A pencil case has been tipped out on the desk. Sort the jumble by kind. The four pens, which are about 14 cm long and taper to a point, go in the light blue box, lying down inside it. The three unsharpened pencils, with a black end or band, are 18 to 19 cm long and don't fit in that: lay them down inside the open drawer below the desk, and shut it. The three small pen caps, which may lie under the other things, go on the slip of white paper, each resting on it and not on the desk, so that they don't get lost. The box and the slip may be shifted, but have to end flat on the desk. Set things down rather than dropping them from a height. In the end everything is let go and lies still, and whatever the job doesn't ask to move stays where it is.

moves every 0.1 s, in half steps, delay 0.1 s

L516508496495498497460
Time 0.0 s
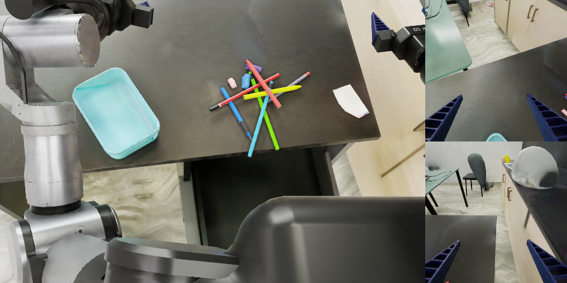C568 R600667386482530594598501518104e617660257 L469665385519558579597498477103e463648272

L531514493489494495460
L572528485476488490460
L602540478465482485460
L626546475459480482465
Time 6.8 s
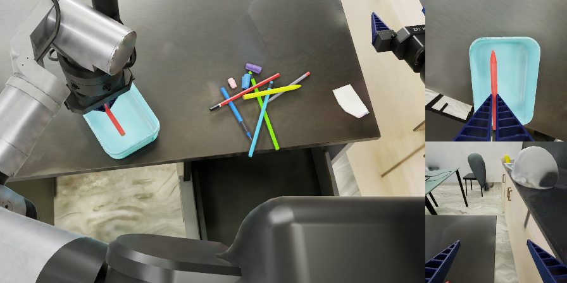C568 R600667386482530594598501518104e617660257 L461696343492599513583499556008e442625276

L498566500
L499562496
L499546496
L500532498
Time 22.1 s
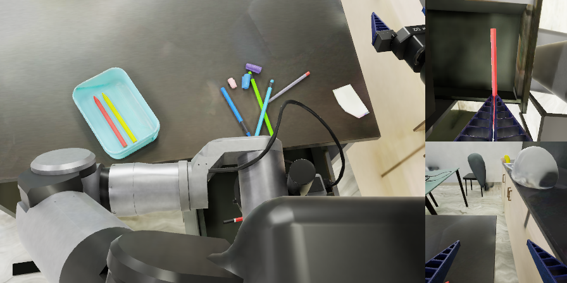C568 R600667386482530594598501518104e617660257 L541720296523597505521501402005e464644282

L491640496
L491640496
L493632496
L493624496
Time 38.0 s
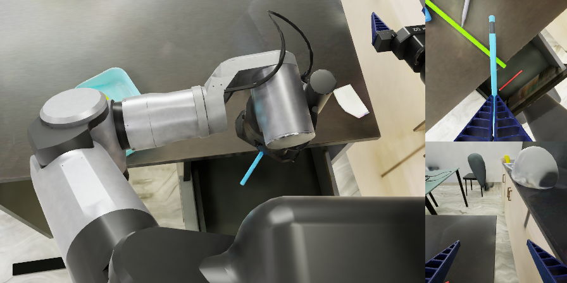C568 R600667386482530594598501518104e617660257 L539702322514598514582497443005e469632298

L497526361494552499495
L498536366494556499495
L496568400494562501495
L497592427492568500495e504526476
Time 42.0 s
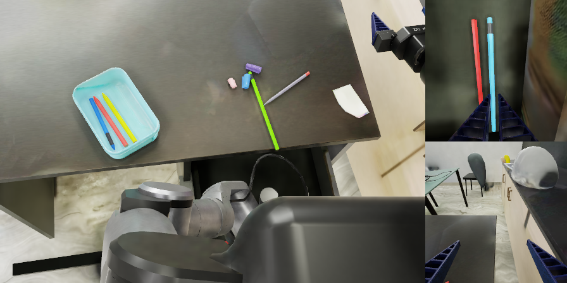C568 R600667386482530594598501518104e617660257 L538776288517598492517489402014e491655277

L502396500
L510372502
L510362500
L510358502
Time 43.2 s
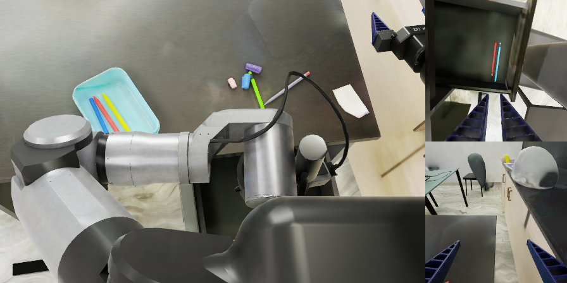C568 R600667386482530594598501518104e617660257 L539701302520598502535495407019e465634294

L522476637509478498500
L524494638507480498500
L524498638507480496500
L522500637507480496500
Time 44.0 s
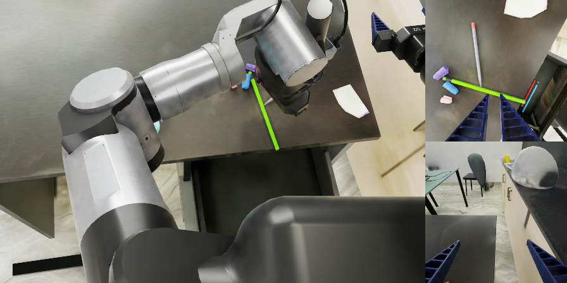C568 R600667386482530594598501518104e617660257 L549698353524596517558500419019e481628305

L505498557502492499500
L502500525
L502498507
hold
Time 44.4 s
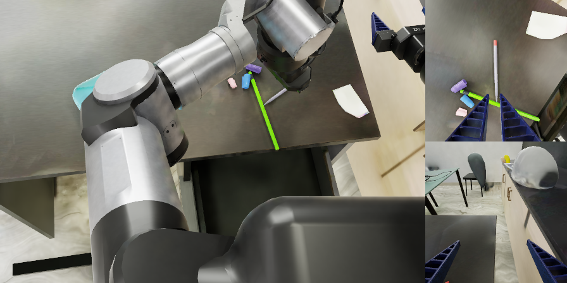C568 R600667386482530594598501518104e617660257 L550699363524595519562500422019e487627307

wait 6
L503512503
L507526506
L508544508
L510558509
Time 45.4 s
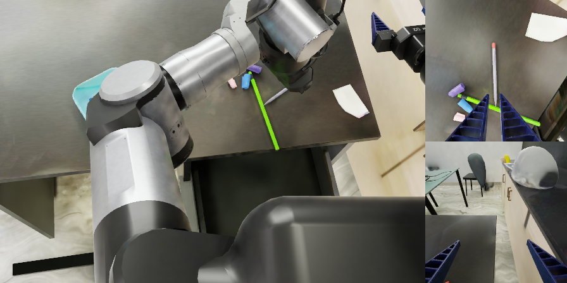C568 R600667386482530594598501518104e617660257 L552701363525595519562500421019e490628307

L509554506
L505544505
L501530506
L499522504
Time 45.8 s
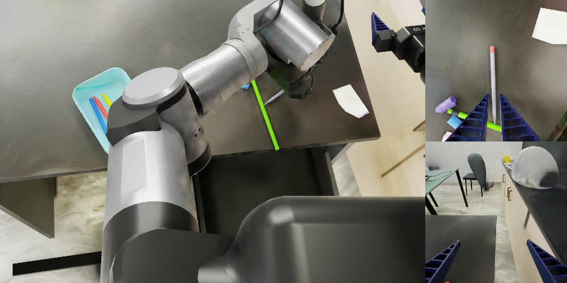C568 R600667386482530594598501518104e617660257 L554711365524595519562500421019e495630306

L499512504500500500480
L500506502500500500480
L498502501500500500493
hold
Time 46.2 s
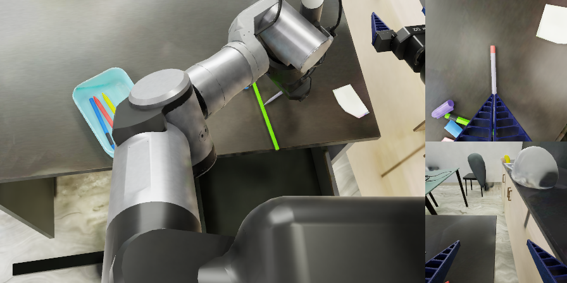C568 R600667386482530594598501518104e617660257 L554713365524595519562500421004e497630306

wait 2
L498486500
L498470500
L480450497500486500496
L460436494500474498496
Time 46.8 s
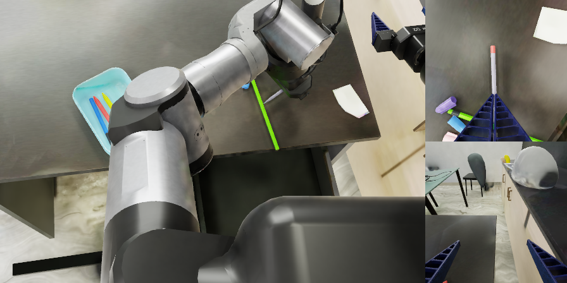C568 R600667386482530594598501518104e617660257 L553709365524595519564499423004e494629306

L427434486499458498496
L408434479497444495496
L391450475499442496496
L382468471499442496496
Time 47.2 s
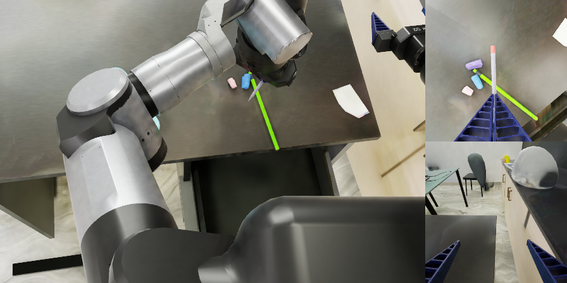C568 R600667386482530594598501518104e617660257 L537696362518595525586497450004e477629304

L374486469499442496496
L373496471499444496496
L372500468499442496496
L371500470501440496496
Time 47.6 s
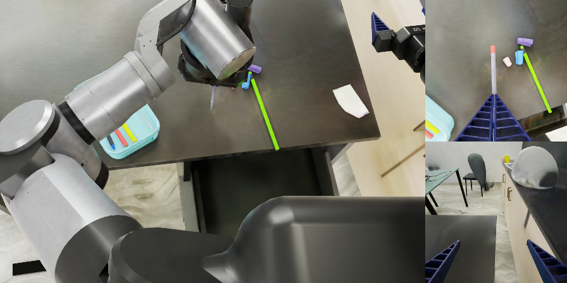C568 R600667386482530594598501518104e617660257 L511693356510595530599493491004e459630293

L371500470501442496496e440506427
L369502470501442496496e446504427
L377506472501444496496
L387508474501448496496
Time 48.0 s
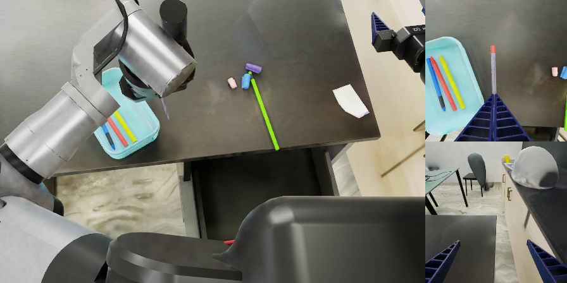C568 R600667386482530594598501518104e617660257 L482694350498595532592489538004e446630278

L422508481500464498496
L451508488500476500496
L478504497502488500496
L490500500
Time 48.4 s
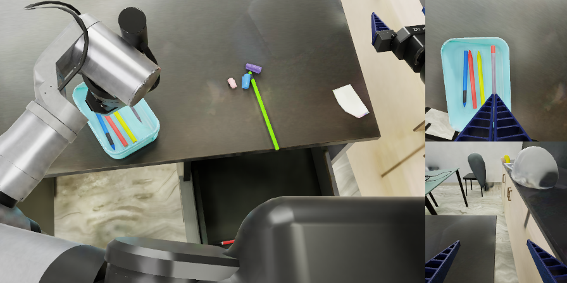C568 R600667386482530594598501518104e617660257 L471695347493595532583488554004e442629271

hold
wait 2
L498510500500496500496
L500524498500494500496
L503550495
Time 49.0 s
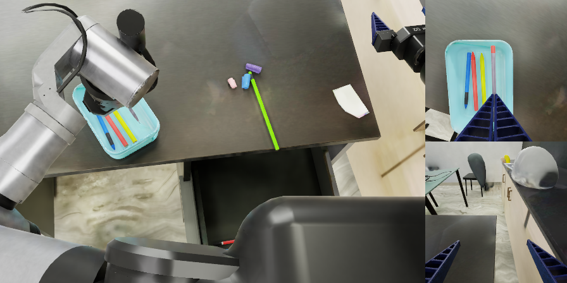C568 R600667386482530594598501518104e617660257 L470696348492594533582488556004e442630271

L503568495498498500496
L502562492
L501546494
L500532498
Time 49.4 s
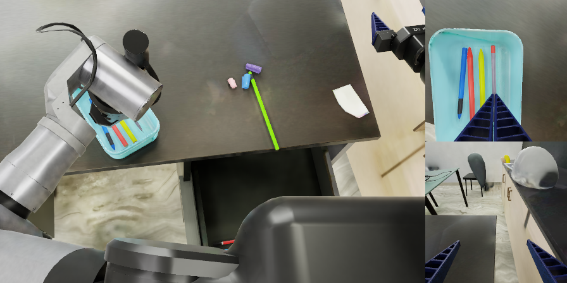C568 R600667386482530594598501518104e617660257 L470707347491594532581488558004e445634270

L501526496
L501516496500500500514
L501508496500500500510
L502504499500500500506
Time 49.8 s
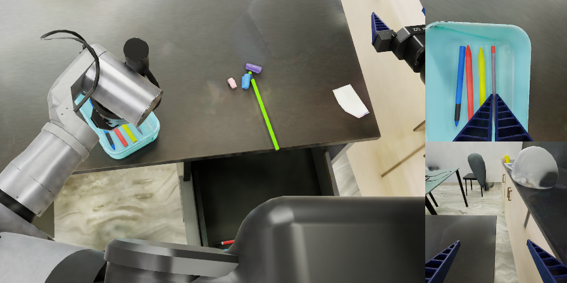C568 R600667386482530594598501518104e617660257 L470711347491594532581488558010e446636269

hold
L502502499
hold
hold
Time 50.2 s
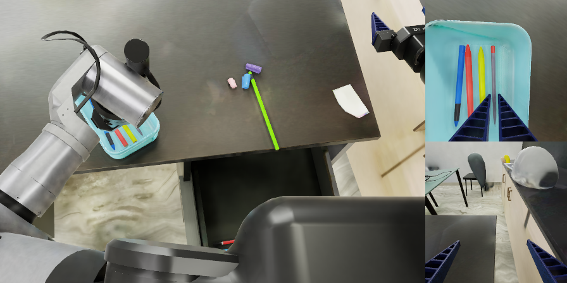C568 R600667386482530594598501518104e617660257 L470711347491594532581488558013e446636269

R488508491494500499460 L500484498
R476514482486498497460 L500468498
R442526461472496495460e498498516 L491432502
R421536445461496492460e495496530 L484406504
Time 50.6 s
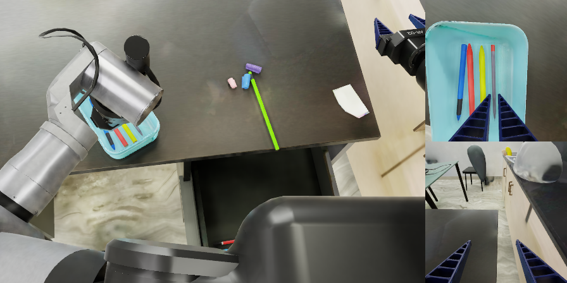C568 R597671383482539591598501518064e614660258 L470707346492595531581488558013e445634269

R399542434455492491463 L485418509
R394546430451492490479 L490444506
R390546429449492489494e464484571 L496472501
R392548428449492491500e468478579 L497488503
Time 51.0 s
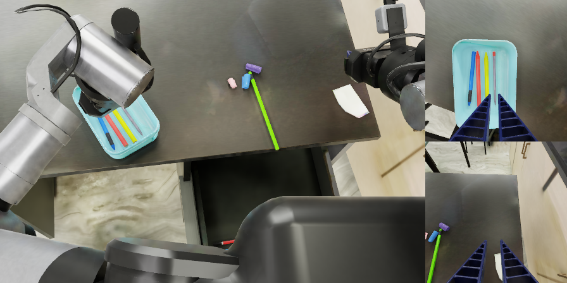C568 R578681369483569571598502521022e609659267 L468694346492594532581488558013e441629270

R440528460471494493500e489484551 Le502504500
R436530457470494495500
R463526468477496494500e489484536 Le502502500
R474506489492496498500e512488528 Le500500500
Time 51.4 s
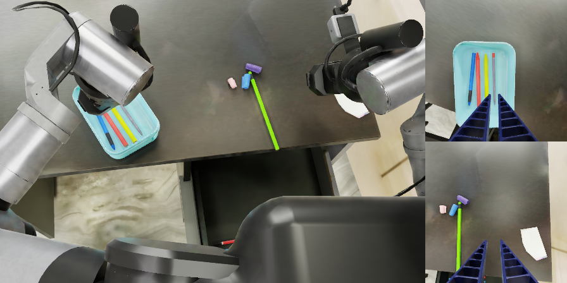C568 R564688358484585550597503525022e604655278 L468693347492594532581487558013e441628270

R464524471477498494500
R456524469478496497500e483482535 Le500500500
R442526461474494496500e475474541
R471522474481498495500e490480533 Le500500500
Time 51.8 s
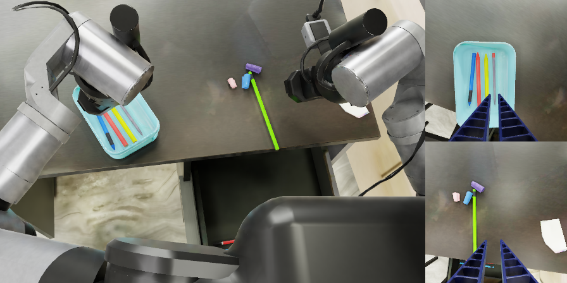C568 R556692352485592537596505526022e602652285 L468693347491594532581488558013e441628270

R482506491492498498500e501486521 Le500500500
R469520476481498495500
R451526463474496496500
R470514478486496499500e491480527 Le500500500
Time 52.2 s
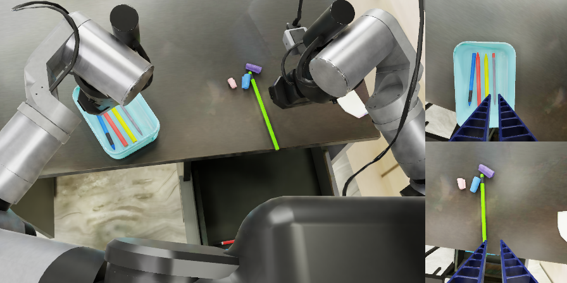C568 R549696347487596524596506527022e599648290 L468693347491594532581488558013e441628270

R486510488490498498500e510480527
R493506496495498497500
R494502499
hold
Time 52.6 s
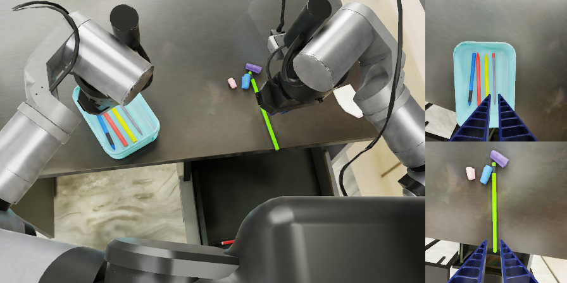C568 R545698345487598518596507528022e597645294 L468693347491594532581488558013e441628270

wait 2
R498514501
R497526503
R497544505
R494558507e516492512
